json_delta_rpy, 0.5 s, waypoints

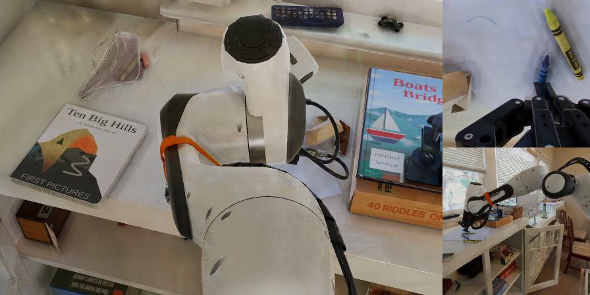R 836 144 23, 45 4 -89, -9 100 0, 6. Camera 137 4 761, 64 19 -75, 29 -96 0

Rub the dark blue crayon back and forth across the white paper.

{"arm": {"position": {"x": 1.2, "y": 0.9, "z": -0.3}, "rotation": {"roll": 0.2, "pitch": 0.2, "yaw": -0.2}, "grip": 0.00}}
